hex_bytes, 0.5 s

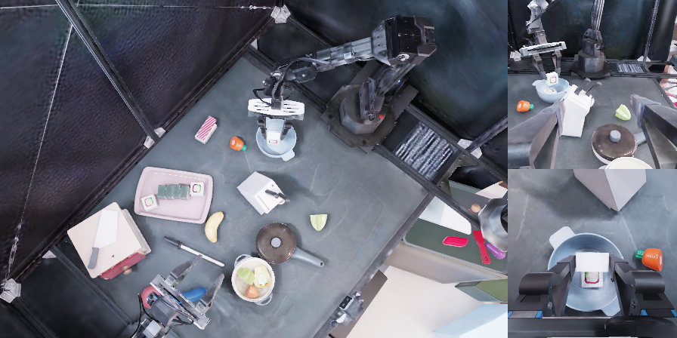R 44 1197 449, -4 91 -42, -100 0 9, 36. L -111 1020 67, 64 1 77, 77 -9 -64, 59. Camera 1301, -1 96 28, 100 1 0

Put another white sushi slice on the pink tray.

8DAA7C84E8EB55E522B2B800800800800800800000
